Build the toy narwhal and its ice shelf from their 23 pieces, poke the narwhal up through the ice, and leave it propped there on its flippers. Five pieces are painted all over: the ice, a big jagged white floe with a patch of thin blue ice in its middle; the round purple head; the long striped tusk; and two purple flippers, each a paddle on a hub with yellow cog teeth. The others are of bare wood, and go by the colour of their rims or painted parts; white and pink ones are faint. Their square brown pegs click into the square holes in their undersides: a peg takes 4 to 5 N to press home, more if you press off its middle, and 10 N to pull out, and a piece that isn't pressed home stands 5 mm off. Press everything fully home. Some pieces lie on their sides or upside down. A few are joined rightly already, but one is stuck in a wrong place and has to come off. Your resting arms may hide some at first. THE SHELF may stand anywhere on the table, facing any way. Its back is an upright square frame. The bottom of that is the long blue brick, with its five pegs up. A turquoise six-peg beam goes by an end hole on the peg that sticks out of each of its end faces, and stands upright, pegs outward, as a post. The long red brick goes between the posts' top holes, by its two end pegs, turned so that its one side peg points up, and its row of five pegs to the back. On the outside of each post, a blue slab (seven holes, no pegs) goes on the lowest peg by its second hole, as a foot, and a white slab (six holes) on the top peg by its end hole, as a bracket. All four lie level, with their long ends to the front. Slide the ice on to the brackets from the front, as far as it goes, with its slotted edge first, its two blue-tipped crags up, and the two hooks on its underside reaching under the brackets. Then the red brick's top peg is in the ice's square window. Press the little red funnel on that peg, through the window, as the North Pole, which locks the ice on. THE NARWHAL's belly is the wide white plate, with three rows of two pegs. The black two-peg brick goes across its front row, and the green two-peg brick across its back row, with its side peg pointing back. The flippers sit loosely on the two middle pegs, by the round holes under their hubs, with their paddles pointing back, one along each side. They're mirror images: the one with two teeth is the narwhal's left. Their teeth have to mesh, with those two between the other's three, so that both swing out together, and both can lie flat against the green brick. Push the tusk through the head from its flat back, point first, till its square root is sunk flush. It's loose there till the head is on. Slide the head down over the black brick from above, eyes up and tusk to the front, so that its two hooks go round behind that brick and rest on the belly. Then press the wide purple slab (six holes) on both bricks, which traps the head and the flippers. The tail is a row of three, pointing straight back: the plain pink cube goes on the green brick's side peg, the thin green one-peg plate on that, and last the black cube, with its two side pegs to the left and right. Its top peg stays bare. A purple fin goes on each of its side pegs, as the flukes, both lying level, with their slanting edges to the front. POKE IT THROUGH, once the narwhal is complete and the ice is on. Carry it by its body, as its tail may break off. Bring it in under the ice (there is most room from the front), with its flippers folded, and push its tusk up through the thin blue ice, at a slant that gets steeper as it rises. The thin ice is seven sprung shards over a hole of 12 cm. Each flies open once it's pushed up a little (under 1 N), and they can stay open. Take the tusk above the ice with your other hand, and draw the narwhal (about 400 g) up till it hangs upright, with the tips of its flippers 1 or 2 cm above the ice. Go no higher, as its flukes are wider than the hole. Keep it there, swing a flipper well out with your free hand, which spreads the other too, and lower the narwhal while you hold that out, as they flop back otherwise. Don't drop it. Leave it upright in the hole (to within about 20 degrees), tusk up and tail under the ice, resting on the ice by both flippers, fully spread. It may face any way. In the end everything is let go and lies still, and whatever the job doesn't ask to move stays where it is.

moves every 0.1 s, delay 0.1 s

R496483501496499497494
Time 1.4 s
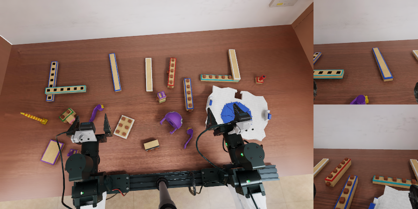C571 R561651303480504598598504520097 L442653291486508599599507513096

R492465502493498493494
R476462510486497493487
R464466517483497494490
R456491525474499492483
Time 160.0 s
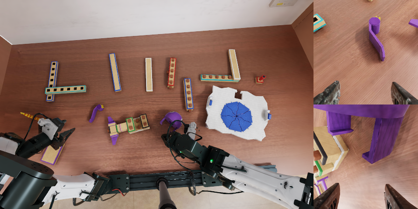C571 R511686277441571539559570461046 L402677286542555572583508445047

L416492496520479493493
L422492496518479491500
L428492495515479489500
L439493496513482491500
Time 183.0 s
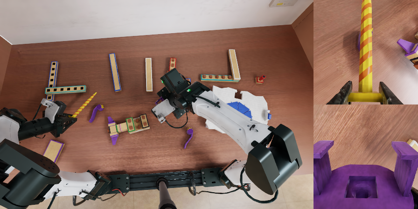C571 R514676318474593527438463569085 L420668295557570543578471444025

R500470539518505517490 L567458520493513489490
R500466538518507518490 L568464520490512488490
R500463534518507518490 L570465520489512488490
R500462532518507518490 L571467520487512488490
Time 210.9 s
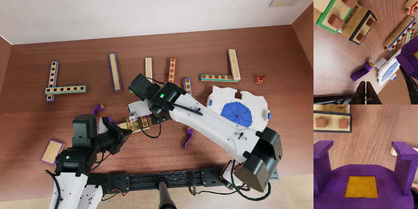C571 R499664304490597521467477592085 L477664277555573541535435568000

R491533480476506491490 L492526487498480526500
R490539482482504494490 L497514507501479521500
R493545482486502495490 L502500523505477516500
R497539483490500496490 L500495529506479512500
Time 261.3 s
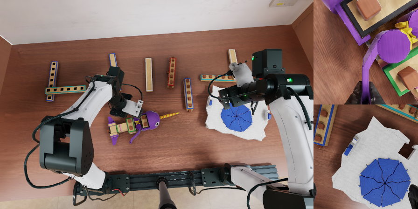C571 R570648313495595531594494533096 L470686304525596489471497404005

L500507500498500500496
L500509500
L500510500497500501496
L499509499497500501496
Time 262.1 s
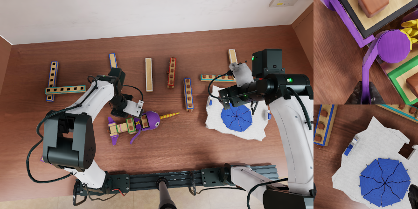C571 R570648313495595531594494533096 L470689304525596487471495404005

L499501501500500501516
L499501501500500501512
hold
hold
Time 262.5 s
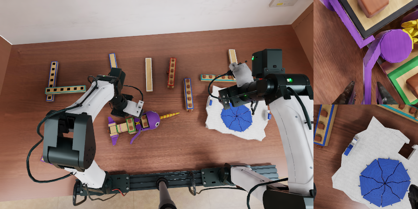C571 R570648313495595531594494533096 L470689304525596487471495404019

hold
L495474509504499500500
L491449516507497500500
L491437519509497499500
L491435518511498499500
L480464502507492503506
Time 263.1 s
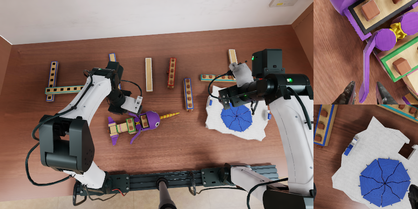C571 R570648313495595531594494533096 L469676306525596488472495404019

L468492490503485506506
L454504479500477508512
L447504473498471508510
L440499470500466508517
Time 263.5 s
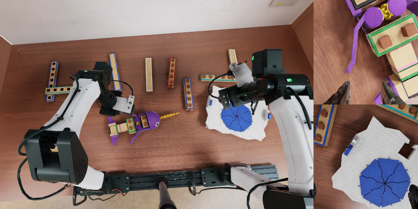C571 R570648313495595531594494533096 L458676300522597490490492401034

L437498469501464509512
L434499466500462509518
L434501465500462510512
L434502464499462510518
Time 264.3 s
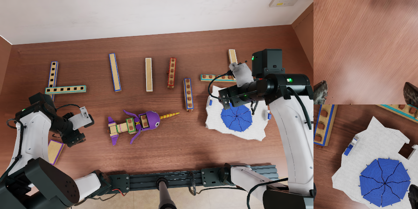C571 R570648313495595531594494533096 L417679277509600500567494426080

L425495469500463512511
L430494471500466511506
L435493473499468511500
L448496475499473508500
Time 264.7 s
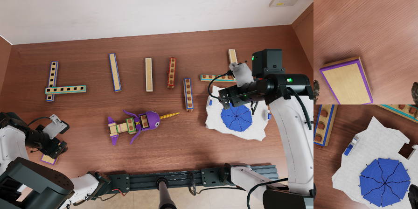C571 R570648313495595531594494533096 L396679267500600501590500456091

L457497477499477507500
L468495484499483506500
L474494488499486506500
L491499495500494502500
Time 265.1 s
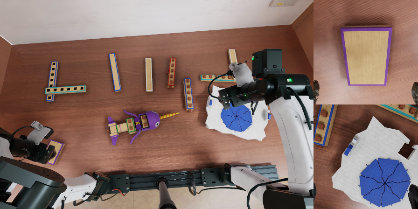C571 R570648313495595531594494533096 L386680261497600499596503473091

L504505499501499498500
L508505501501501497500
L509506501501502497500
L506504501
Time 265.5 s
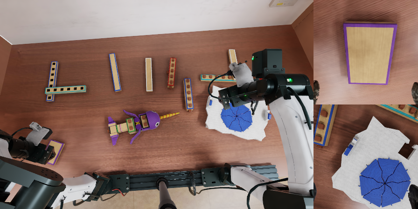C571 R570648313495595531594494533096 L387681260498600498597502474091

L504502501
L503501502
L503501501
L503501501
L503501501
L503501501
L503501501
L502501501
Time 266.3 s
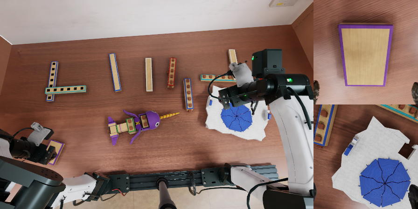C571 R570648313495595531594494533096 L388682260499600499596501473091

hold
hold
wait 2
L499510501
L499518501
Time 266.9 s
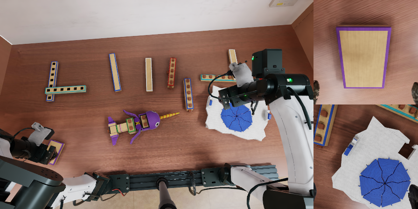C571 R570648313495595531594494533096 L387683261498600500596502473091

L501523500
L502518499500499498500
L502515499
L501513499
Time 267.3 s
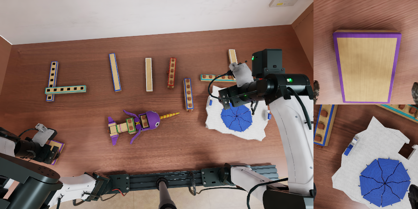C571 R570648313495595531594494533096 L387689261498600501596502473091

L501513499
L502512498
L501510498
L501510498
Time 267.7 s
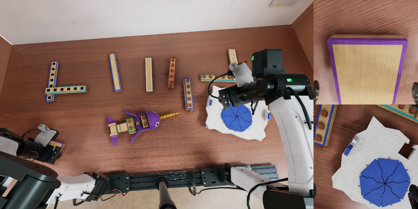C571 R570648313495595531594494533096 L387693261498600501596502473091

L501510499
L501509499
L501506498
L501503499
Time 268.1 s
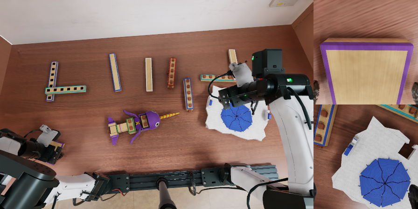C571 R570648313495595531594494533096 L387695261498600501596502473091

L500502499
L500502499
L500502499
L500502499
L500502499
L500502499
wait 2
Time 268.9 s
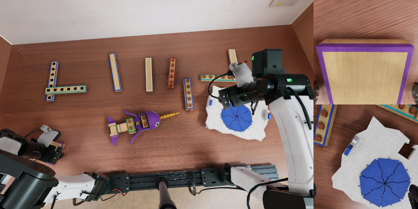C571 R570648313495595531594494533096 L388696261499600501596501473091

L500500500500500500460
L500500500500500500460
L500500500500500500460
L500500500500500500460
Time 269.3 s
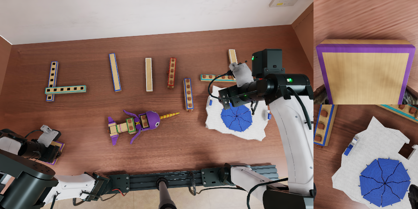C571 R570648313495595531594494533096 L388696261499600501596501473063

L500499500500500500460
L500499500500500500460
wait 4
R489499496504499503500 L494478503501501503490
R479498492508497506500 L488455507503501507490
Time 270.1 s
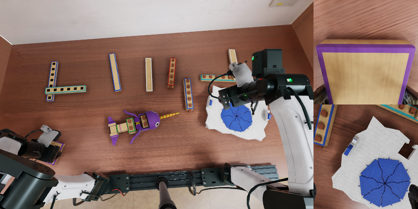C571 R570649313495595532594494533096 L388695261501600500596499473063

R469504486510496508500 L508453510503507506490
R461511484509495509500 L529459513503513505490
R458521482509496508500 L553469516501517502490
R459525482509498507500 L563476517500517501490
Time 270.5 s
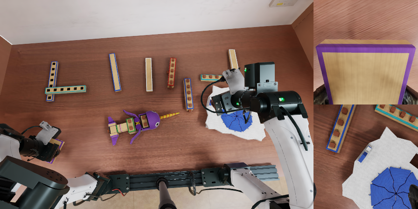C571 R559651309486589544592495540096 L398683264499600501593501462063

R458526479509499508500 L561476518500517503490
R458526480509500508500 L558477516499517505490
R458527480509500508500 L556473523502516507490
R460527481509501508500 L554468530505516508490
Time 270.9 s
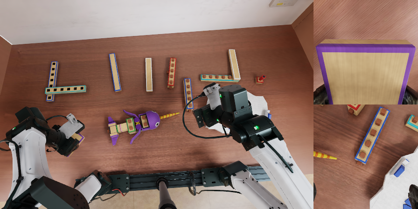C571 R542659303472580553588498548096 L420676272499600501579501439063

R462527481509502508500 L556474530504515505490
R463527482509502508500 L558479530502514504490
R464532482508503506500 L561482528502513503490
R465537483507503504500 L563482528503513503490
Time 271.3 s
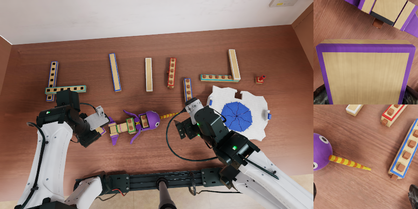C571 R525667296459568560583502555096 L443670281498600502560502420063

R466537484507504503500 L564483528503513502490
R468535485509504503500 L565483529504513502490
R472529487510504504500 L561488530505512502490
R477527488510504503500 L558491531506511501490
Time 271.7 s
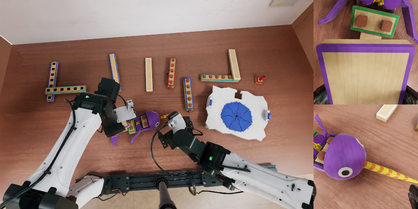C571 R508676289450558564580504560096 L466667289499600503541503409063

R484523491508504501500 L544499525506511501490
R489520493507504500500 L533505522506511501490
R495514496506504499500 L513513507502507503490
R499512498504504499500 L500519498499504504490
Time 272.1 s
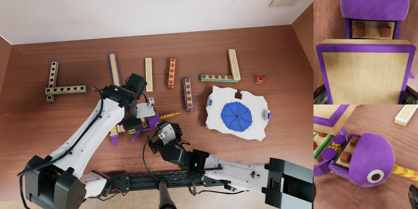C571 R500682285447551568580502560096 L479670294500600504529504404063

R503508500503503499500 L497514495498502503490
R505506500502503499500 L498509494497502501490
R506505500501503498500 L501503498
R505504500 L502501499
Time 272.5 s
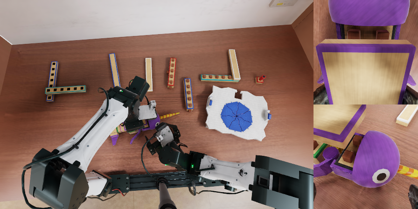C571 R500683285448549570580501559096 L479674293499600501528502404063

R505504500
R504504499
R504504499
R504505499
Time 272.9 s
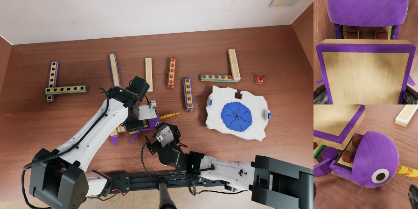C571 R500682285448549570581501559096 L479674293500600501528501404063

R504504500
R504504500
R504504500
R504504500
R504504500
R504504500
R504504500
R504504499
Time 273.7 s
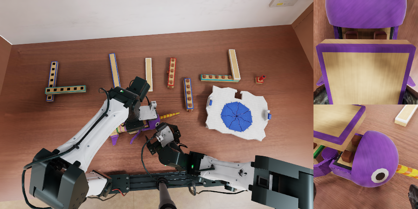C571 R500683285449549570581501558096 L479674293500600501527501404063

R503503499
R503502500
R502503500
R502503500
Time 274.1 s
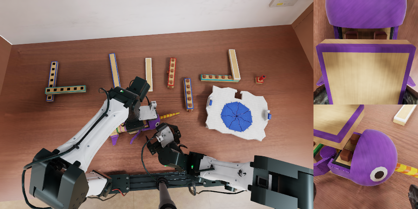C571 R500683285449549571582501558096 L479674293500600501527501404063

R502502500
R502501500
hold
R502501500
R502501500
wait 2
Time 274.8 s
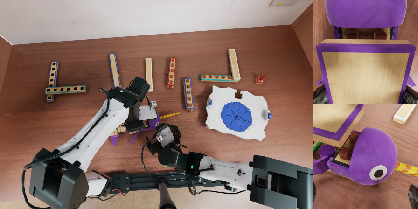C571 R501684285450550571582500558096 L479674293500600501527501404063

hold
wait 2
L500503500
L501506500
L501508500
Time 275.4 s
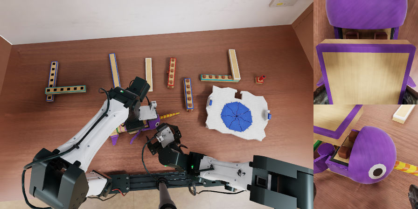C571 R501684285450550571582500558096 L479675293500600502527502404063

L502509500
L501507500
R499499500 L501506500501497499490
L502505501502495498490
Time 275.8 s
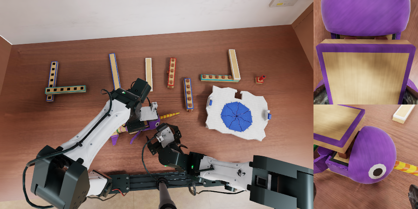C571 R501684285450550571582500558096 L480677293500600502527502404063

L502502500501497499490
L501499499501499499490
L501498500
L501497500
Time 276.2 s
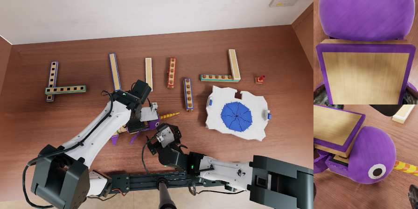C571 R501684285450550571582500558096 L480679293500600503528503404063

L501496501
R498499500 L501496501
R498499500 L501496501
L501496501
L501496501
L501496501
L501496501
L501497501
L501497501
R498499500 L501498501
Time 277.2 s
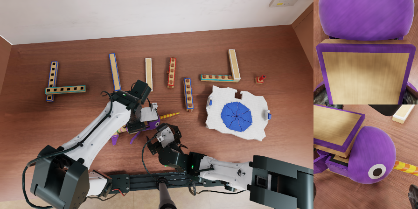C571 R501684285450550571582500558096 L480678293500600503528503404063

hold
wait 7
L501502501500501500490
L501505501499501500490
L501506501
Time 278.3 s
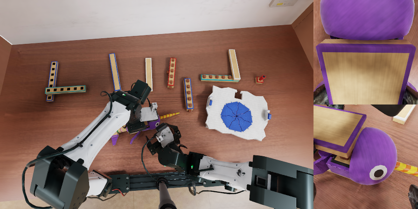C571 R501684285450549571582500558096 L480678293501600504528503404063

L501506501
L500506500
L500506499
L500506499
L500506499
L500506499
L500506499
L500506499
L500506499
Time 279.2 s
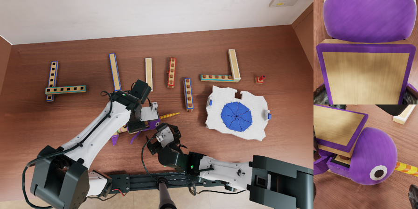C571 R501684285450549571582500558096 L481679293501600504528503404063

L500504499
L500502499
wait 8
L500502499
L500503499499500500490
L500503499
L500502499
